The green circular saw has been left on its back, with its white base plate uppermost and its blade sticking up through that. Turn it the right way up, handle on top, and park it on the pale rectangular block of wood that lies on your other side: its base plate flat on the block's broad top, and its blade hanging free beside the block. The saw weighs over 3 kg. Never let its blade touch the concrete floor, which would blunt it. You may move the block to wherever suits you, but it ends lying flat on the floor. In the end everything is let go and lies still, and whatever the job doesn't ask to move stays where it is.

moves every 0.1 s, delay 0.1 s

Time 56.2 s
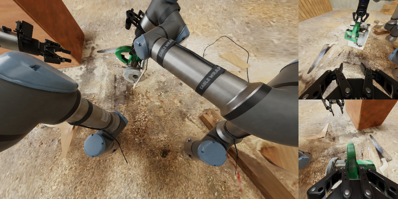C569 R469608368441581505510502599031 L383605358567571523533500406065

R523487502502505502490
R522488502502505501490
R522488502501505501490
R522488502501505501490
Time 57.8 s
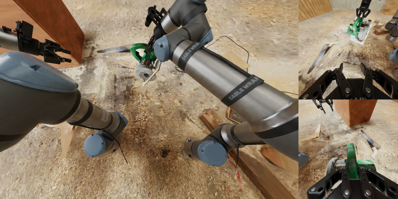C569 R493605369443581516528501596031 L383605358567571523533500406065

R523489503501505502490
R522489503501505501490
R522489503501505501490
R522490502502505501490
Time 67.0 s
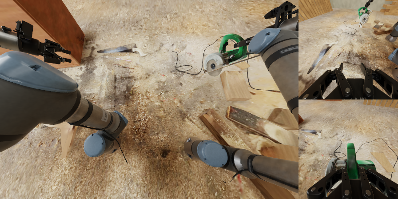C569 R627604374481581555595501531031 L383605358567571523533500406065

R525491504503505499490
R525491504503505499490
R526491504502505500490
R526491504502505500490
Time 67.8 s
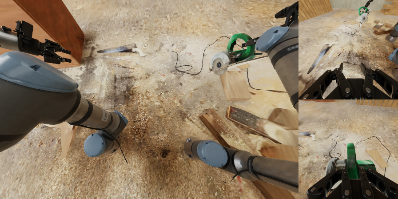C569 R638604374486581557597501523031 L383605358567571523533500406065

R525491504502505499490
R525491504502505499490
R526491504502505499490
R526491504502505500490
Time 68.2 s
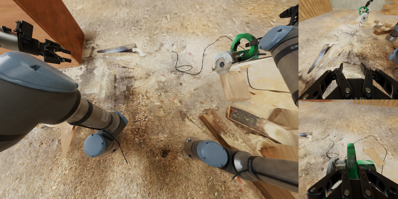C569 R644604374488581557598501518031 L383605358567571523533500406065

R526492504502505500490
R524492504502505500490
R524492504502505500490
R524492504502505499490
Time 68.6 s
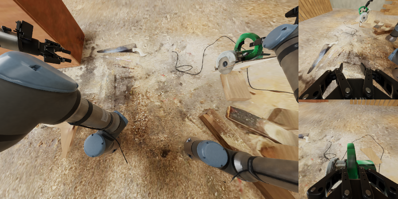C569 R650604375491581558599501514031 L383605358567571523533500406065

R525491504502505499490
R526491504502505499490
R526491504503506499490
R526491504503506499490
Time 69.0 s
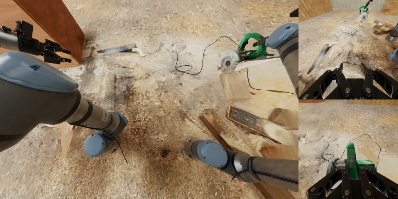C569 R656604375493581558599501510031 L383605358567571523533500406065

R526491504503506499490
R525491504502505499490
R523491504502505499490
R522491504502504499490
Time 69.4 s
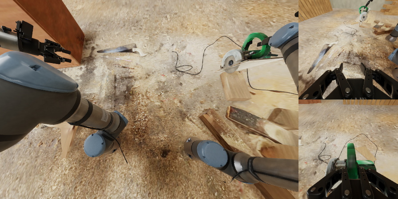C569 R661604375496581559600501506031 L383605358567571523533500406065

R520491503502504500490
R518491503502503500490
R517491503502503500490
R515491503502503499490
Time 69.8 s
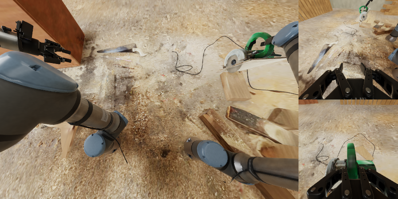C569 R666604375498581559600501503031 L383605358567571523533500406065

R513491503502503499490
R512492503502502499490
R511492503502502499490
R510491503502502499490
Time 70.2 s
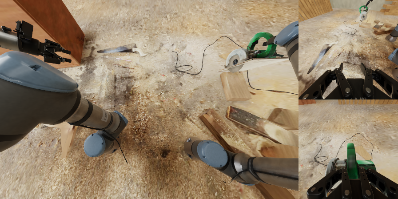C569 R669604375499581558600501500031 L383605358567571523533500406065

R510491503502502499490
R509491503502502499490
R508491503
R507491503
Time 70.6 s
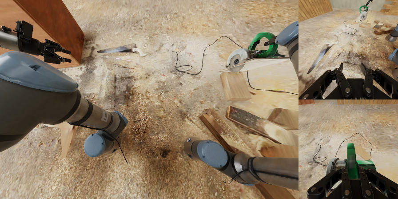C569 R671604375500581558600501499031 L383605358567571523533500406065

R507491503
R506491503
R506491503502501500490
R505491503
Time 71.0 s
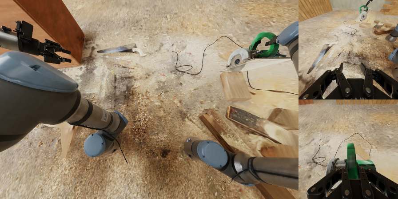C569 R672604375501581558600501498031 L383605358567571523533500406065

R505491503
R505491503
R505491503502501499490
R505491503
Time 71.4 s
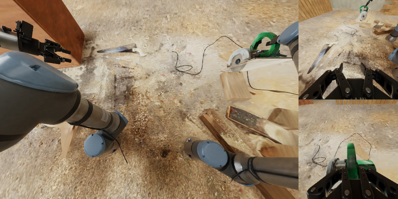C569 R674604375501581558600501497031 L383605358567571523533500406065

R505492503
R505492503
R505491503503501499490
R504491503
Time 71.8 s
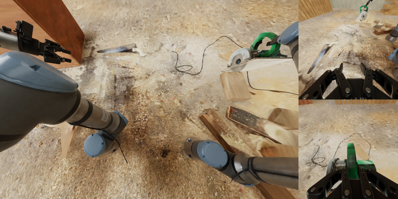C569 R674604375501581558600501497031 L383605358567571523533500406065

R503491503
R502491503
R501492503
R501492503
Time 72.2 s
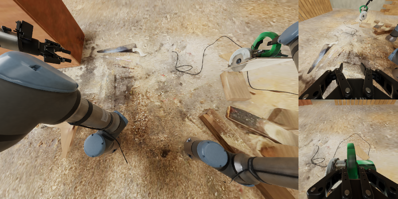C569 R675604375502581559600501496031 L383605358567571523533500406065

R501492503
R501492503
R501492502
R501492502
R501492502
R501492503
R500492503
R500492503
R500495503
R500497503
R500502503
R501505503
R501507503
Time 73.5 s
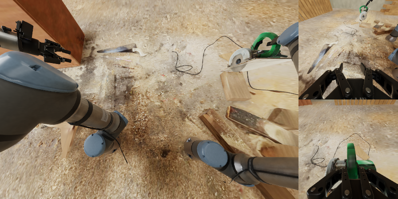C569 R675605375502581559600501496031 L383605358567571523533500406065

R501507503
R500506502
R500504502
R500502502
